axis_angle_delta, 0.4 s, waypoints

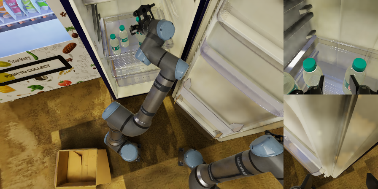R 142 -443 726, 49 -1 -87, -1 -100 0, 87. L 663 201 706, 58 50 -65, 62 -78 -5, 44. Camera 31 78 1490, 30 7 -95, 9 -100 -5

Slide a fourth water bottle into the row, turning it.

left position: -0.5 7.1 -0.3; rotation: -0.56 0.83 -0.07 0.9; gripper: 4.3
